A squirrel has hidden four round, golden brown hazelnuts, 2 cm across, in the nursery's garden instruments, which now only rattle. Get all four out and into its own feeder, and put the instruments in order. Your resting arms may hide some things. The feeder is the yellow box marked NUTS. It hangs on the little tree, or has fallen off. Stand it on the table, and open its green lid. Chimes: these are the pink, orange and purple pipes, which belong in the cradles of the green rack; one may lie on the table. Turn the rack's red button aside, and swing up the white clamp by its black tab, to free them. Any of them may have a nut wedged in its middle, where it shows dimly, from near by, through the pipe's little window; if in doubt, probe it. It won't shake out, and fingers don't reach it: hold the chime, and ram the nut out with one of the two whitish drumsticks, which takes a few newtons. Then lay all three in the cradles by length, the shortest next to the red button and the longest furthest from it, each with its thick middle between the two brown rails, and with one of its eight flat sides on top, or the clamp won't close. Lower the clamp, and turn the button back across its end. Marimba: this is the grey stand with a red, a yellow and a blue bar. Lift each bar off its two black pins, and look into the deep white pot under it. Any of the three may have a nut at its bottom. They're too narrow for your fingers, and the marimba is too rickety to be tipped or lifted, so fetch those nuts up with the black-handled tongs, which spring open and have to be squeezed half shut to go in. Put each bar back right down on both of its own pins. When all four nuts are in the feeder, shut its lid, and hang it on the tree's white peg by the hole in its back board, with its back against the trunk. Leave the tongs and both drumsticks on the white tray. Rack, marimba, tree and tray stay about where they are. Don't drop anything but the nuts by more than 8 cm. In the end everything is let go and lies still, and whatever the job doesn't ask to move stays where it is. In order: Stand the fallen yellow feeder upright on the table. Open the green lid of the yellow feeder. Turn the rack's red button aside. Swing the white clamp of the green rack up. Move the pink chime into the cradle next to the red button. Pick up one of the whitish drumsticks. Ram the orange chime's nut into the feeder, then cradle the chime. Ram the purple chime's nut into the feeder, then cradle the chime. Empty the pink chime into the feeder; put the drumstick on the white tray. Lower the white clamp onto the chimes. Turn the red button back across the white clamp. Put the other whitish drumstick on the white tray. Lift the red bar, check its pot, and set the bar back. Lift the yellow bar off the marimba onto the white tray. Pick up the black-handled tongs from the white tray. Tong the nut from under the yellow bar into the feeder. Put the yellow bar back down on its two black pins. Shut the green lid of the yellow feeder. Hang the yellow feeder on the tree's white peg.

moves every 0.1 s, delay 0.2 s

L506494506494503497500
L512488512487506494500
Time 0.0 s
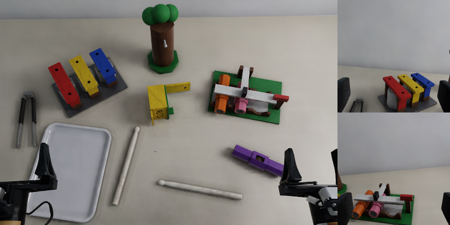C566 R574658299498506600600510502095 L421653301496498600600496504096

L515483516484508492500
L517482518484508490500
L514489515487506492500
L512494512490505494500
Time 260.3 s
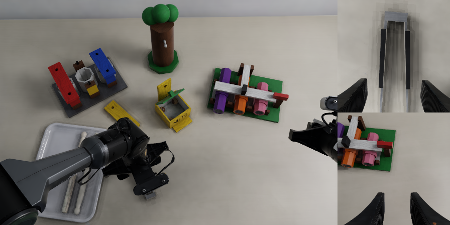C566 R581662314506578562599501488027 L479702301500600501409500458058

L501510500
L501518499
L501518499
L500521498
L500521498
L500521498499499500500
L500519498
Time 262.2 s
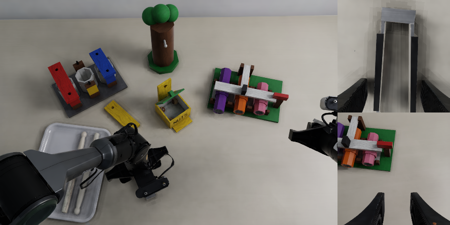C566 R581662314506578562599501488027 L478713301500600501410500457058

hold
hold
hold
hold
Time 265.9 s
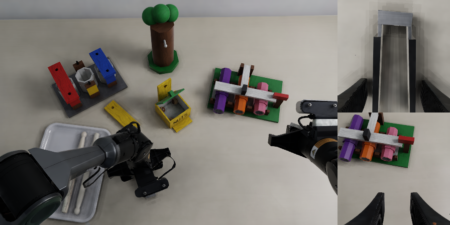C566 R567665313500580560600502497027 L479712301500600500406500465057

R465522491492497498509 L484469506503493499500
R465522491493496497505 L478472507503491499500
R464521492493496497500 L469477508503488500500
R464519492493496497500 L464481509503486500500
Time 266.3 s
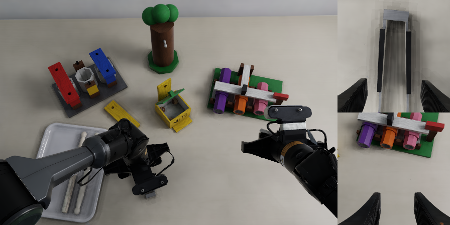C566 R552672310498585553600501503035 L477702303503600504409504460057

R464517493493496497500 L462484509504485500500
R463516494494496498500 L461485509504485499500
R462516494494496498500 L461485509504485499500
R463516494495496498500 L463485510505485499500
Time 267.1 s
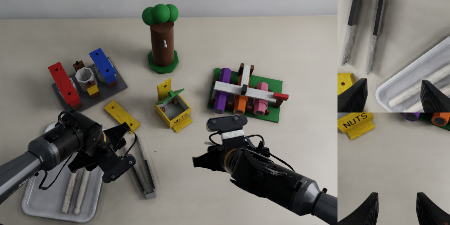C566 R527683306496591541599498515044 L455693310504599514426512434057

R458516493494496499500 L462485509505485499500
R459516493494496500500 L462485508504485499500
R459517493494495500500 L462485507504485499500
R458517493494495500500 L462485507504485499500
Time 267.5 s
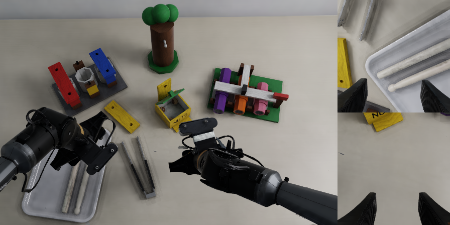C566 R513688304495593535598498520044 L444688314504598520438518424057

R459517492494495499500 L463485506504486499500
R459516492494494499500 L464485506504486499500
R460516492494494498500 L465484506504486498500
R464516492494495498500 L467484507504486498500
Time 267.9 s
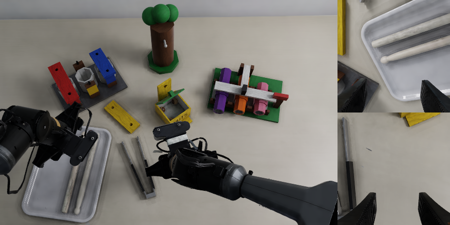C566 R501693303492595530597500525044 L434685316501597525450522417057

R476512493495496498500 L477486506504490498500
R482511494496497497512 L488490504503495499500
R484510495496497497512 L495493501
R485509495496497497506 L497494501
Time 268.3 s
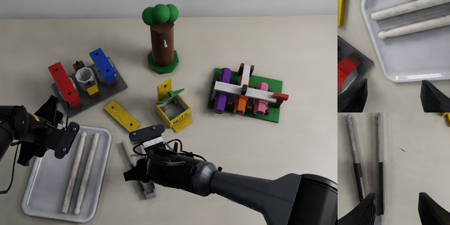C566 R489697301490596525595502530053 L426682318500596528459525412057

R487508495497498497500 L498494501
R490507495497498498500 L498494501
R492506495497498498500 L498495501
R493506496497498498500 L499497500
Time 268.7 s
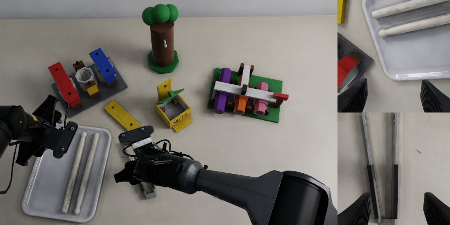C566 R484699301490597522595502533055 L426681318500596529460526412057

R494506496498499497500
R494506496498499497500
R495505496498499498500
R498504497
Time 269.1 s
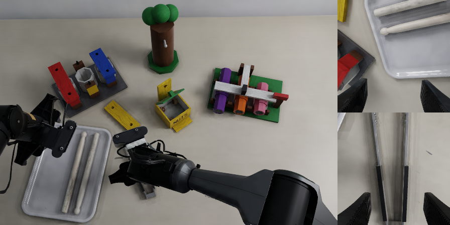C566 R481700300490597521594502534055 L426681318500596529460526412057

R500503497
R502503498
R502503498
R502503498
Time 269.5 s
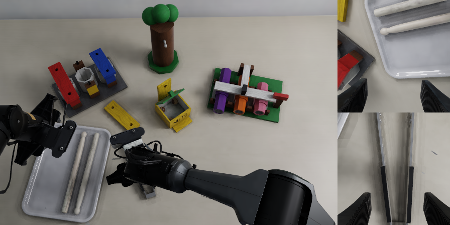C566 R480701300490597520594502534055 L426681318500596529460526412057

R502503498
R502502498
R501501499
hold
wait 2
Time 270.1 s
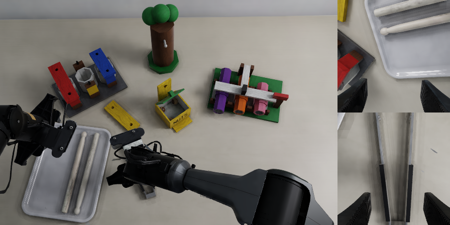C566 R481701300492598520594501534055 L426681318500596529460526412057

hold
R500510502
R499518504500499500500
R500518504
R500518504
R500516504
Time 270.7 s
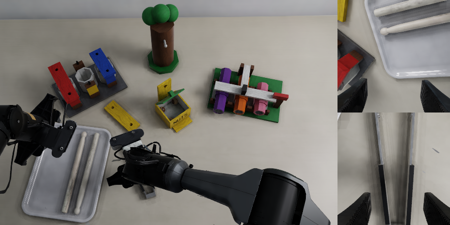C566 R481705300492598519594500535055 L426681318500596529460526412057

R500516505501499500500
R501514505
R502511505
R502509506
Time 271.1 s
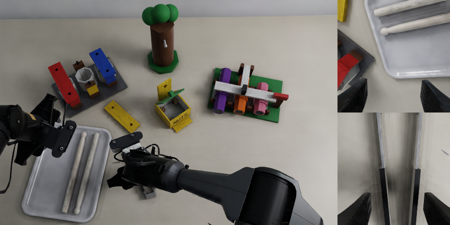C566 R480709300492598518593501536055 L426681318500596529460526412057

R502510506
R502511506
R502511506
R503508505
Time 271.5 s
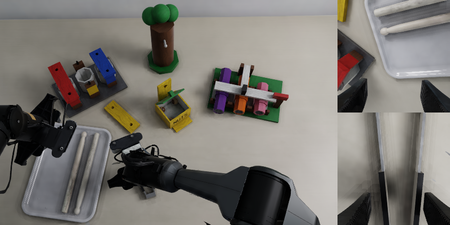C566 R479712300492598519593500536055 L426681318500596529460526412057

R503505505
R503503504
R503503504
R503503504
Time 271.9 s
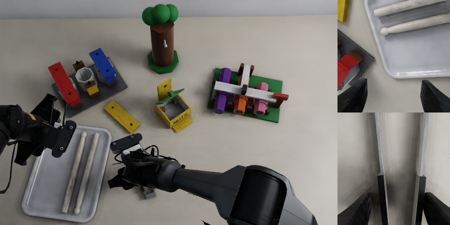C566 R480713301492598519593500537055 L426681318500596529460526412057

R503503504
R503502504
R502501502
hold
hold
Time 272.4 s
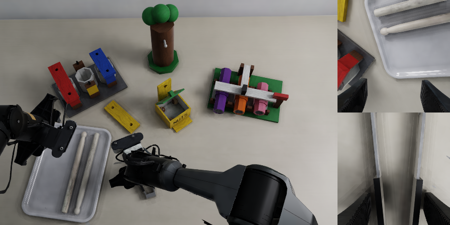C566 R480714302492598519593500537055 L426681318500596529460526412057

hold
hold
R500499500500499500475
R500499500500499500475
R500500500500499500486
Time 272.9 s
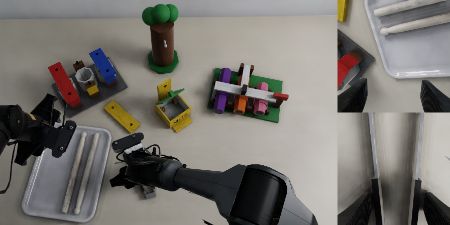C566 R480714302492598519593500537039 L426681318500596529460526412057

hold
hold
hold
hold
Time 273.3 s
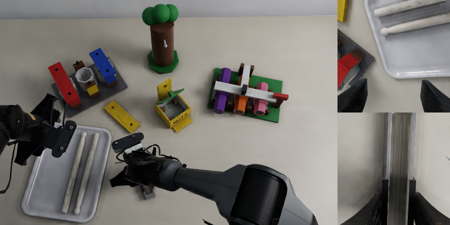C566 R480714302492598519593500537032 L426681318500596529460526412057

R500485500
R501470500
R500467500499507500500
R498468501499514501500
R497478502500520502500
R498486503500524501500
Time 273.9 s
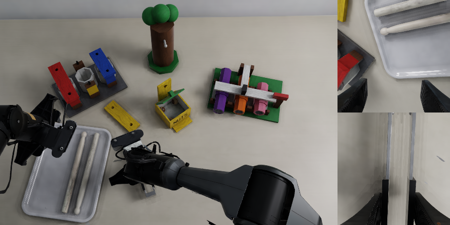C566 R481707302494598520594499534032 L426681318500596529460526412057

R498490503500525501500
R498493504500525501500
R498496504500525500500
R499497504500525500500
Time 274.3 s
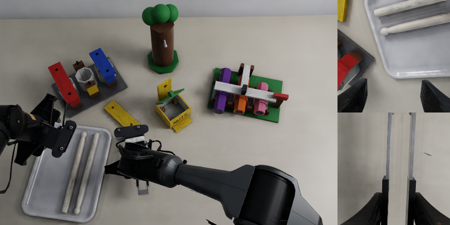C566 R480704304498598521600501504032 L426681318500596529460526412057

R499505503500520499500
R499511502500515499500
R498514501500511499500
R498510500500507500500
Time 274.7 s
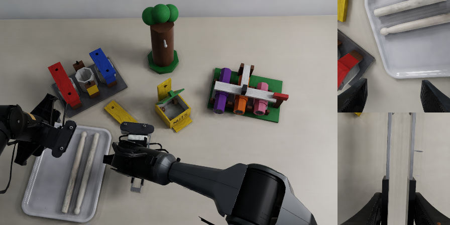C566 R480707305503598520599500483032 L426681318500596529460526412057

R497507500501504501500
R496506501
R497507500
R498509499
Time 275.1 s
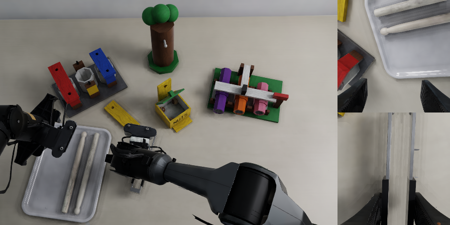C566 R481709305504598520598500478032 L426681318500596529460526412057

R499510499
R498510499
R498507499
R499504498
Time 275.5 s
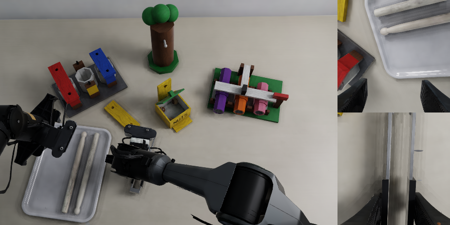C566 R480712305504598520598500478032 L426681318500596529460526412057

R499501498
R499501498
R498500499
R498500499
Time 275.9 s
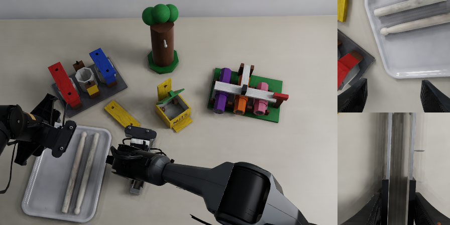C566 R481713305504598520598500478032 L426681318500596529460526412057

R499500499500500500527 L505502499502494495500
R499500500500500500527 L509504497505489491500
R499485496500500500514 L513507495506485487500
R498470493 L513508496507484487500
R497469493 L510506498505487490500
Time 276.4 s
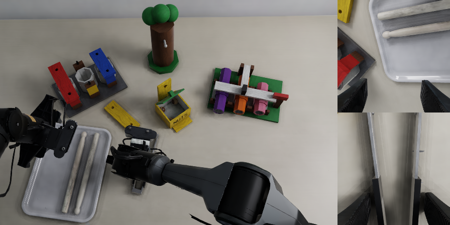C566 R480712305505598521598500478057 L429681317505594533473533409057

R507468505500504501500 L509505499505488491500
R518473516500507501500 L509505499505489490500
R523476522500510501500 L510506498505489490500
R529480528500512501500 L510506498505489490500
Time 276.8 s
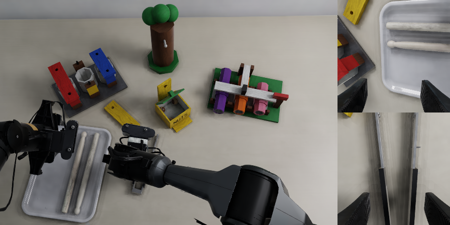C566 R482703306504597522597502475057 L432683316511592538489539409057

R532484529499512501500 L510506498504488490500
R534487531499512501500 L510506498504489490500
R526490523499509500500 L508504499503492493500
R526490522500510500500 L508504499504492493500
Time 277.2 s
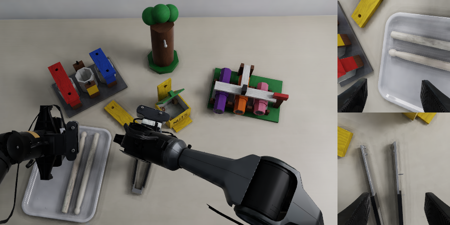C566 R489699316505597522593504464057 L434684315515589542504542410057

R527490523500510501500 L509505499504491492500
R531488528500511501500 L511506498504489490500
R526490523500509501500 L508505498503492492500
R516493512499506500500 L510505498503490490500
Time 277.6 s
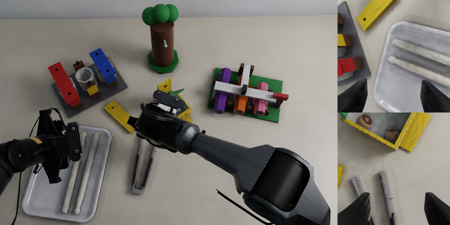C566 R497696324506597522589505455057 L437685314518587547516544412057

R508495503 L513506497503487488500
R504495499 L517508495503484485500
R501495499 L518509494503483483500
R501495499 L518510494502483483500
